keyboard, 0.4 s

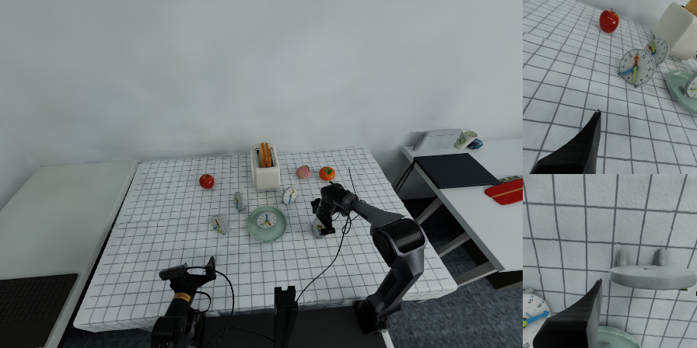R 228 800 445, -3 100 3, 16 4 -99, 99. L -239 755 264, 6 45 89, 94 -31 10, 100. Camera 874, -2 74 67, 100 2 0

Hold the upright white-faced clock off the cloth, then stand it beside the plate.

R> f20 k2 l1
